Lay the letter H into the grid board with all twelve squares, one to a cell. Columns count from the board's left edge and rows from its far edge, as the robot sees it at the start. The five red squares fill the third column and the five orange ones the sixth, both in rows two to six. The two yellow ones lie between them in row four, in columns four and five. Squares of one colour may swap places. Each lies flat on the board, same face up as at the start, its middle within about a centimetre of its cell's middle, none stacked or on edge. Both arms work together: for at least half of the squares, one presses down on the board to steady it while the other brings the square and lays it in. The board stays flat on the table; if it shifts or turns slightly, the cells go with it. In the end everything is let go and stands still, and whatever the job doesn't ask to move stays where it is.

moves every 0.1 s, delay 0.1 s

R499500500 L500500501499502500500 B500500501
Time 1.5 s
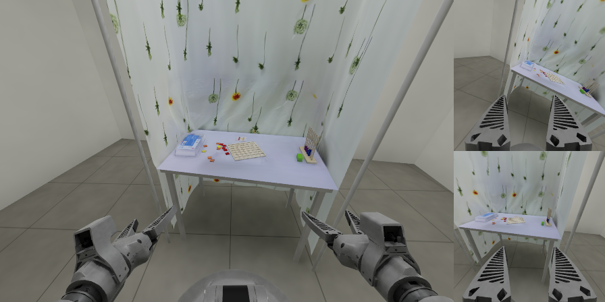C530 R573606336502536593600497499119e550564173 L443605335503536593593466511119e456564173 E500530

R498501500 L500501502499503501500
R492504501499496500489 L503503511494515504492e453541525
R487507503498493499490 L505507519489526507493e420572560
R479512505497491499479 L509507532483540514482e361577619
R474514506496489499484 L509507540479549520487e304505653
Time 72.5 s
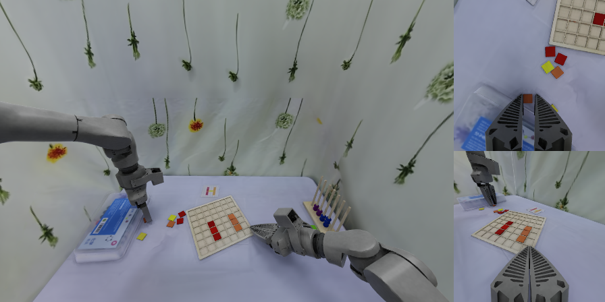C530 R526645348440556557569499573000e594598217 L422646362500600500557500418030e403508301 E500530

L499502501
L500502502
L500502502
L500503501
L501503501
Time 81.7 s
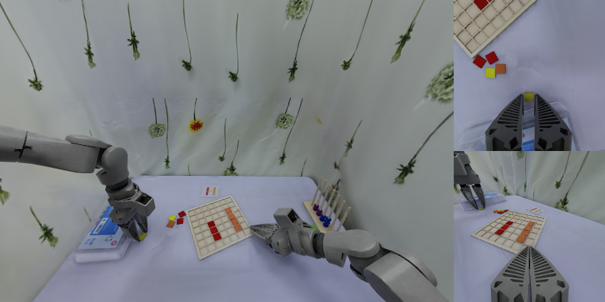C530 R526645348440556557569499573000e594598217 L423647343500600500473500404031e394502287 E500530

R501502500 L501502501e497506498
R501502500 L501502501e496506497
R501502500 L501502499500500499489
R501502499 L500501499500500500489
R501503499 L500500500500500500494
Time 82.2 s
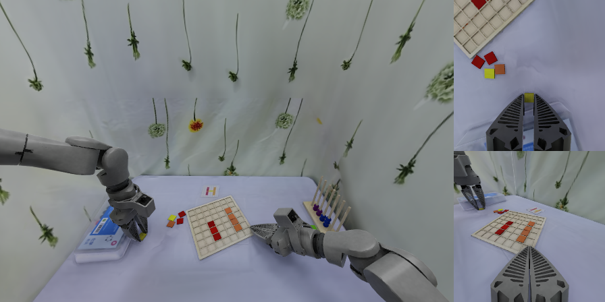C530 R526645348440556557569499573000e594598217 L424647343500600501472500404022e393503286 E500530

R501502500
R501502500
R501502500
R501502500 L502492501
R501502500 L504485501500499500500
R501503499 L518483506501495500500
R501503499 L531486508500491500500
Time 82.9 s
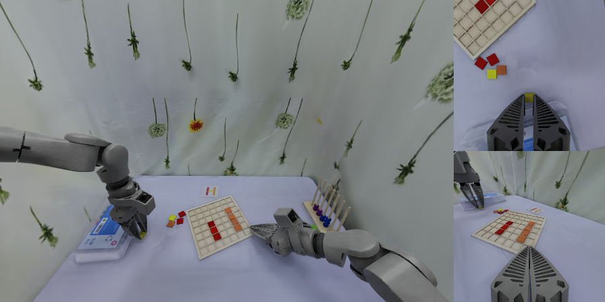C530 R526645348440556557569499573000e594598217 L425644343500600500473500404022e394502287 E500530

R501502500 L545492510500489500500
R501502500 L553498509499487501500
R501502500 L557503508499486501500
R501502500 L557506507499485501500
R501502500 L555508506498485502500
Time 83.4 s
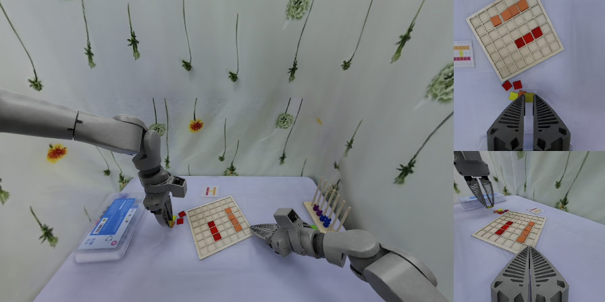C530 R523645350440556557568499573000e592598220 L449638352501600502497502400022e404500302 E500530

R501503499 L555508507498486502500
R501503499 L556508508498486501500
R501502500 L556507508498485501500
R501502500 L557507507499485501500e554516526
R501502500 L558509506499485502500e560513522
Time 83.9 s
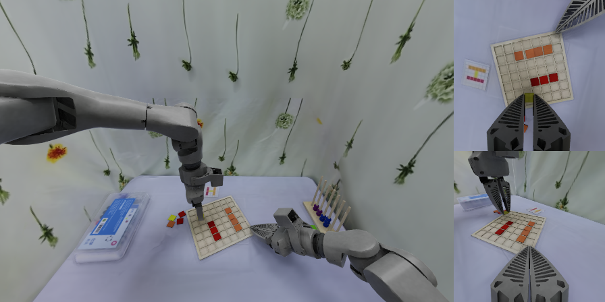C530 R523645350440556557568499573000e592598220 L480639359501600500527500404022e426509318 E500530

R501502500 L550507511500488501500
R501502500 L542509508499491501500
R501503499 L524511502499495501500e534504505
R501503499 L516510500500497500500e525496502
R501502500 L508505504
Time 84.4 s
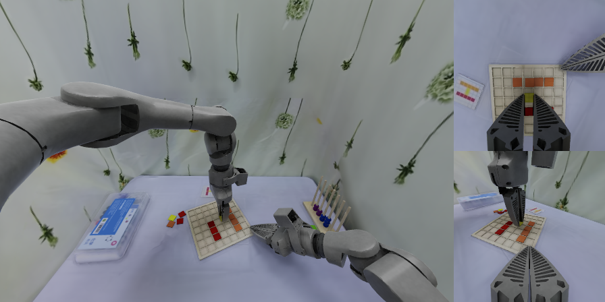C530 R523645350440556557568499573000e592598220 L497643362499600499541500409022e445513324 E500530

R501502500 L505503505
R501502500 L501503501
R501502500 L501502500e507495499
R501502500 Le507494499
R501503499 L503498503
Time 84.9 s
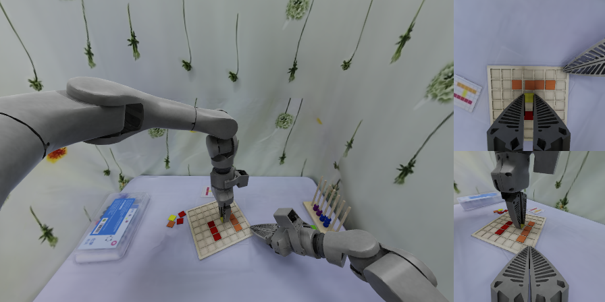C530 R523645350440556557568499573000e592598220 L497645362499600500542501409022e448512324 E500530

R501503499 L503498501
R501502500
R501502500
R501502500
R501502500
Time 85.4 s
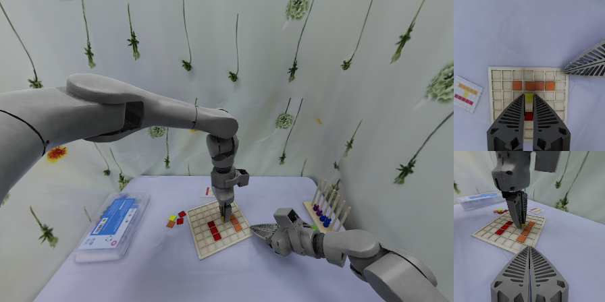C530 R523645350440556557568499573000e592598220 L498645363500600501542501409022e449511324 E500530

R501502500
R501503499
R501503499
R501502500
R501502500 L500502501
R501502500 L500502502
R501502500 L500502501e511491498
R501502500 L499502501e513488498
R501503499 L502497503500500500510
R501503499 L502498502500500500510
R501502500 L501499501500500500507
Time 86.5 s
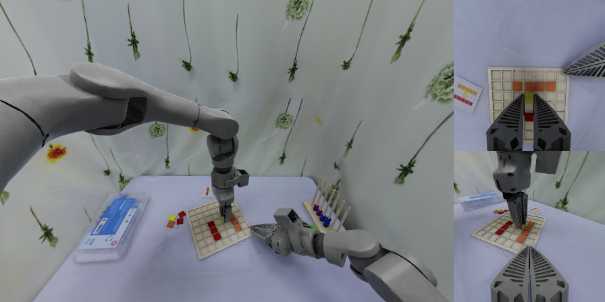C530 R523645350440556557568499573000e592598220 L499645363500600500542500409027e452508323 E500530

R501502500 L497501500
R501502500 L498501500
R501502500
R501502500 L500496500500502500500
R501503499 L500492501500503500500
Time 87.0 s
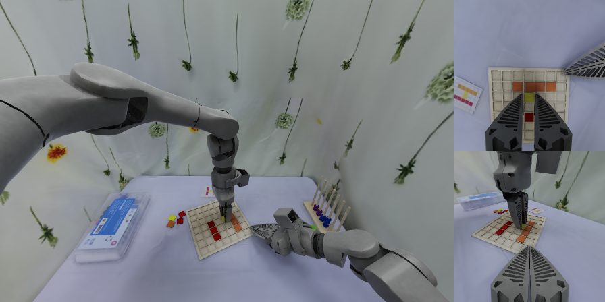C530 R523645350440556557568499573000e592598220 L498645363499600500541500409031e452507323 E500530

R501503499 L500491503500512500500
R501502500 L499492505500520500500e509481495
R501502500 L503494505500531499500e511479494
R501502500 L505493509501539499500
R501502500 L506495506500541499500
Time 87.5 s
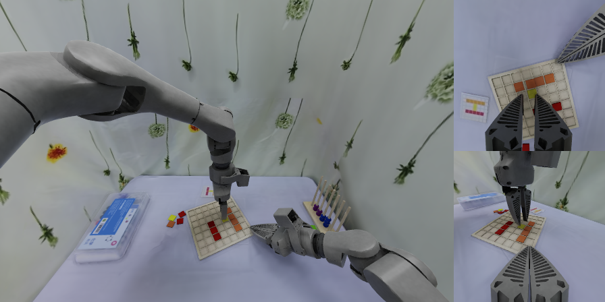C530 R523645350440556557568499573000e592598220 L497642366499600501508501400031e455501321 E500530

R501502500 L505497505499541499500
R501502499 L504498505499540499500
R501503499 L504498505500540499500
R501502500 L503499506500540499500
R501502500 L502500505499541500500
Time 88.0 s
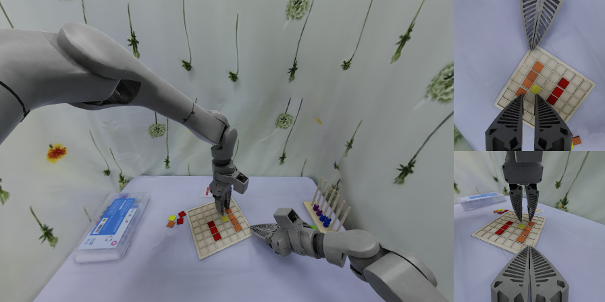C530 R523645350440556557568499573000e592598220 L498642369500600502440501420031e456498320 E500530

R501502500 L501502504499534500500
R501502500 L502505501499527500500
R501502500 L501506500499517500500
R501503499 L501506499499510500500
R501503499 L500506499499504500500
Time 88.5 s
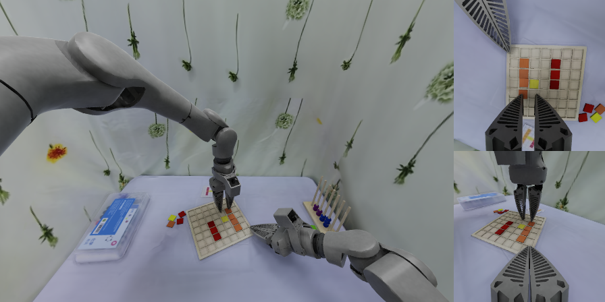C530 R523645350440556557568499573000e592598220 L498643372500600502409500457031e457501321 E500530

R501502500 L500505498
R501502500 L500504498
R501502500 L500502498
R501502500
R501502500
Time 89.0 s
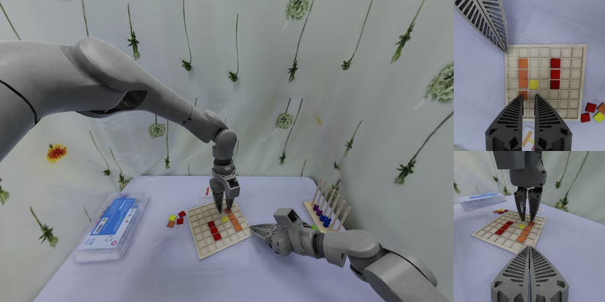C530 R523645350440556557568499573000e592598220 L498644371500600501409500458031e458502321 E500530

R501502499
R501503499
R501502500
R501502500
R501502500
R501502500
R501502500
R501502499
R501503499
R501502500 L500502500
R501502500 L499504499
R501502500 L499504499
R501502500 L500503500
R501502500 L500502499
R501502499 L500501497
R501503499 L500501497
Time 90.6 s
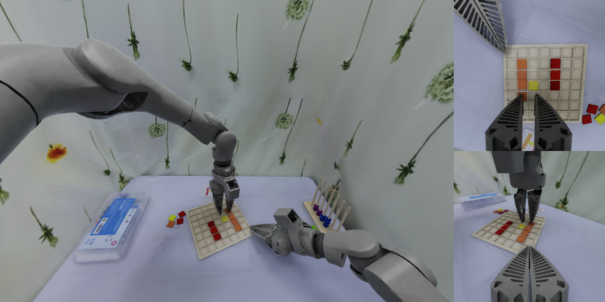C530 R523645350440556557568499573000e592598220 L498645371500600501409500459031e458503321 E500530

R501502500 L500501496
R501502500 L502497497
R501502500 L503493499
R501502500 L520493495
R501502500 L537495493
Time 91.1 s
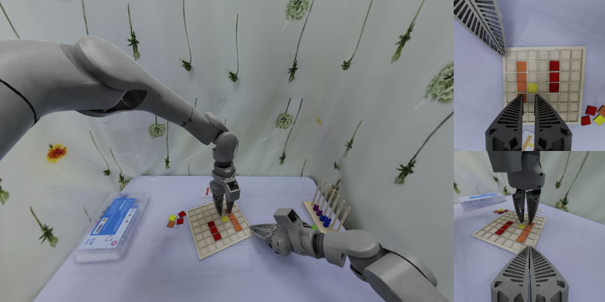C530 R523645350440556557568499573000e592598220 L499644369500600501409500459031e459502321 E500530

R501502500 L533499493
R501503499 L519503496
R501503499 L509504498
R501502500 L505503499
R501502500 L502502500
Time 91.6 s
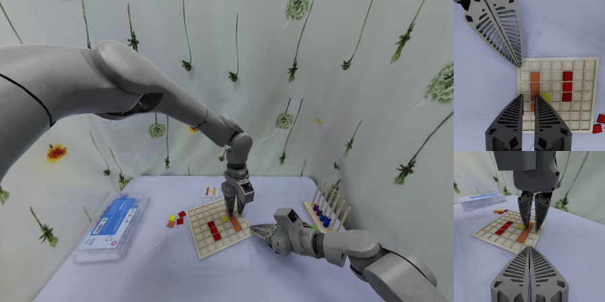C530 R523645350440556557568499573000e592598220 L510645366500600501409500459031e465503321 E500530

R501502500 L502502501
R501502500 L501501502
R501502500 L501501503
R501503499 L501501504
R501503499 L501501505
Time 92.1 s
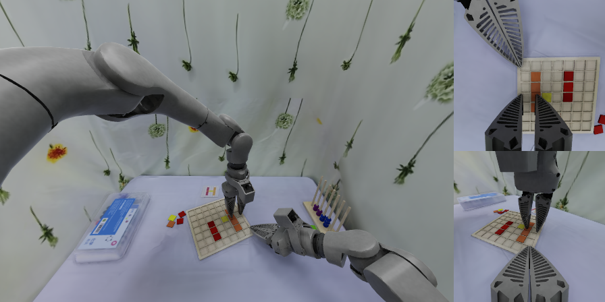C530 R523645350440556557568499573000e592598220 L510645367500600501409500459032e465504321 E500530

R501502500 L500497502
R501502500 L499494500
R501502500 L491494484
R502502501 L483496469
R502502501 L483498474
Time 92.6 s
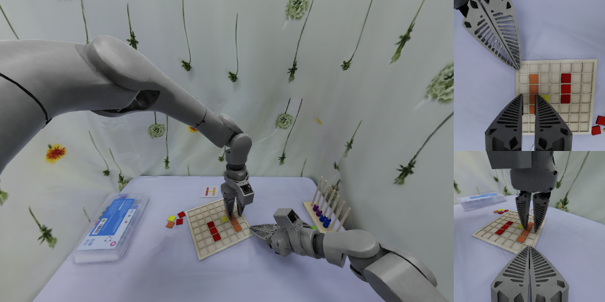C530 R525645348440556557568499573000e594598218 L510645361500600500408500460032e466502319 E500530

R502502501 L490499486
R502502501 L496501496
R502502501 L498502500
R502502501 L499502502
R502502501 L499502502
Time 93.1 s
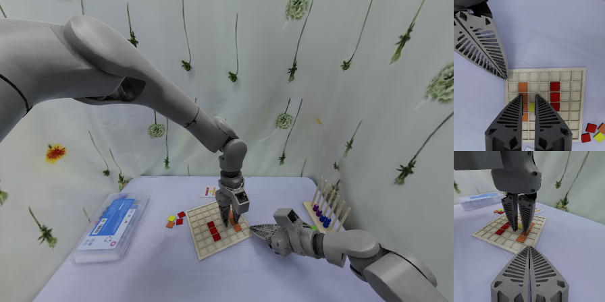C530 R525645348440556557568499573000e594598218 L507645355500600501408500460032e462497317 E500530

R502502501 L499502501
R502502501 L498501500
R502502501 L497501500
R502502501 L496501500
R502502501 L497497498
R502502501 L499494497
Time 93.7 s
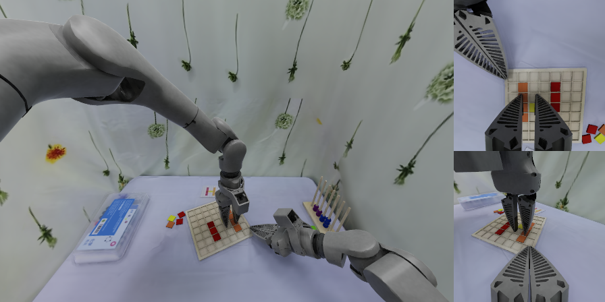C530 R525645348440556557568499573000e594598218 L507646354500600501409501460032e462497317 E500530

R502503501 L504494491
R502503501 L510495485
R502502500 L510498487
R502502500 L507501492
R502502501 L504503497
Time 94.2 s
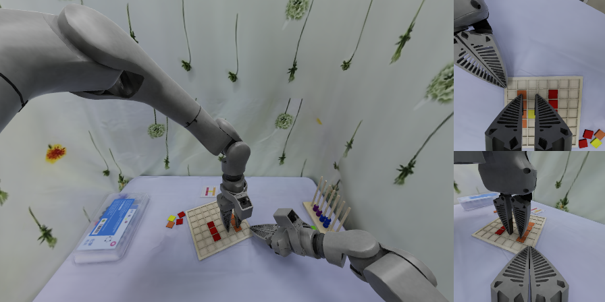C530 R525645348440556557568499573000e594598218 L509645349500600501409500459032e462494316 E500530

R502502501 L503503499
R502502501 L502502500
R502502501 L502502501
R502502501 L501501501
R502502501 L500500500
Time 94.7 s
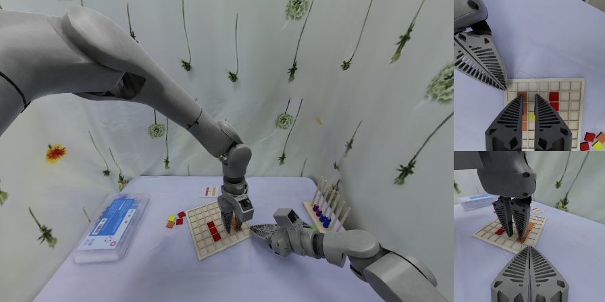C530 R525645348440556557568499573000e594598218 L509646348500600501409500459031e463495317 E500530

R502502501 L499499500
R502502501 L499499499
R502502501 L497497498
R502502501 L495493498e491495500
R502502501 L482494494
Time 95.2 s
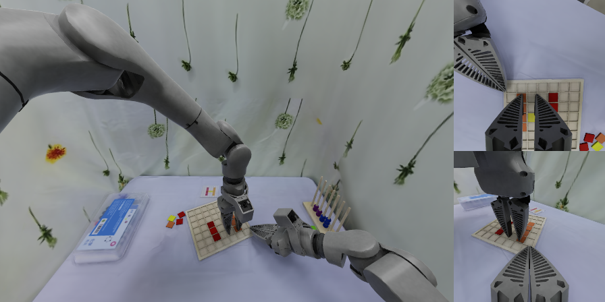C530 R525645348440556557568499573000e594598218 L509645347500600500409500460031e462494316 E500530

R502502501 L471495489
R502502501 L473498491
R502502501 L484500497
R502502501 L493502501
R502502501 L497502502
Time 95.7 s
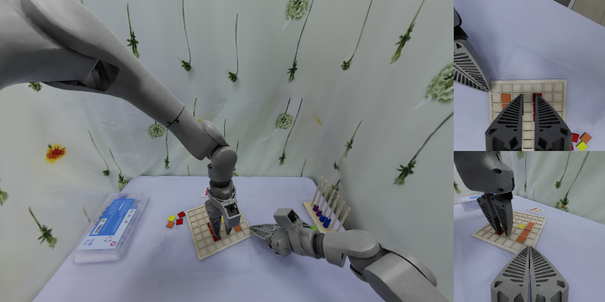C530 R525645348440556557568499573000e594598218 L499645342500600500409500459031e455491315 E500530

R502503501 L500502503
R502503500 L499502503
R502502500 L498501503
R502502501 L497501503
R502502501 L497500503
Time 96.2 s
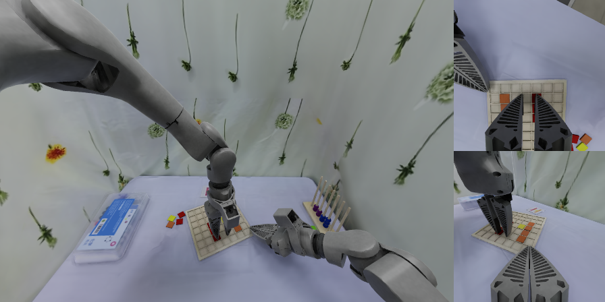C530 R525645348440556557568499573000e594598218 L499646342500600500409500459031e455491315 E500530

R502502501 L496500503
R502502501 L497497503
R502502501 L499493502
R502502501 L500494501
R502502501 L500497500
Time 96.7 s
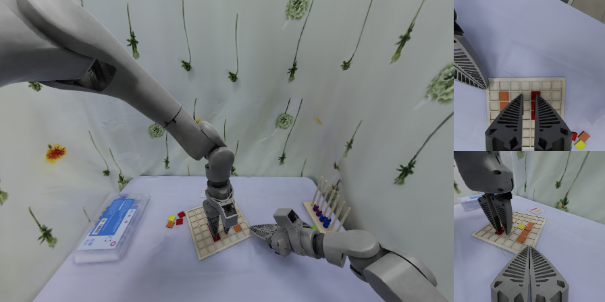C530 R525645348440556557568499573000e594598218 L498645343500600501409500459031e454490315 E500530

R502502501
R502502501
R502502501
R502502501
R502502501
R502502501
R502502501
R502503501
R502503500
R502502500
R502502501
R502502501 L498496501500501500500
R502502501 L497492501
R502502501 L484491504500507500500
R502502501 L471492507500511500500
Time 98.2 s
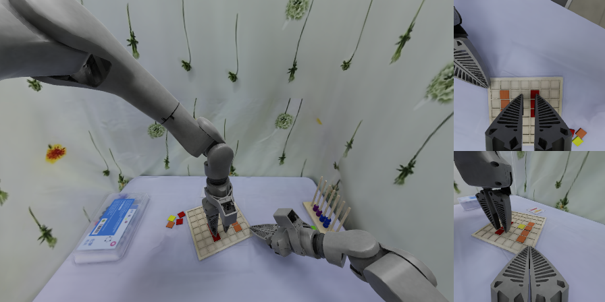C530 R525645348440556557568499573000e594598218 L496642343500600501408500461031e452488314 E500530

R502502501 L455495510500516500500
R502502501 L448496513500519499500
R502502501 L443498513500520499500
R502502501 L443498513500520499500
R502502501 L443500512499520500500
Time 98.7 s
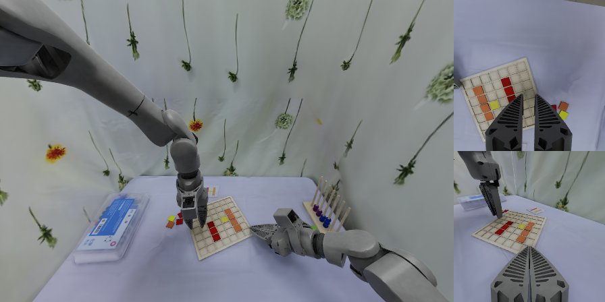C530 R525645348440556557568499573000e594598218 L472641348500600501400500492031e440486312 E500530

R502502501 L443501512499520500500
R502502501 L452505509499516500500e469512497
R502503500 L460508506499512500500e471515498
R502503500 L476512502499507499500
R502502501 L486513499499504500500
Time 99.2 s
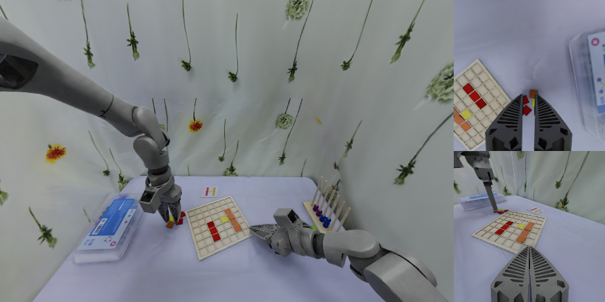C530 R525645348440556557568499573000e594598218 L448643354500600501402500522031e428490310 E500530

R502502501 L494510499
R502502501 L496508498
R502502501 L497505498e493506500
R502502501 L498503499e493505500
R502502501 L498502499
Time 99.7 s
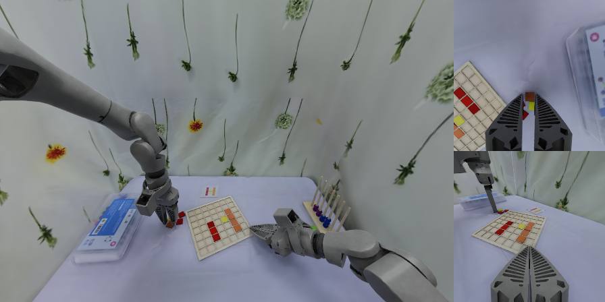C530 R525645348440556557568499573000e594598218 L447645354501600501403500524031e426493311 E500530

R502502501 L497502499
R502502501 L498502500
R502502501 L498502500
R502502501
R502502501
R502503500
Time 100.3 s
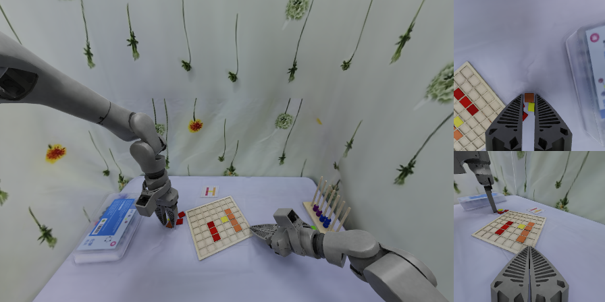C530 R525645348440556557568499573000e594598218 L447646354500600501403500523031e425493311 E500530

R502503500
R502502501
R502502501
R502502501
R502502501 L499502499
R502502501 L498503498
R502502501 L499504498
R502502501 L500504499
R502502501 L500503500
R502502501 L499503501e494504499
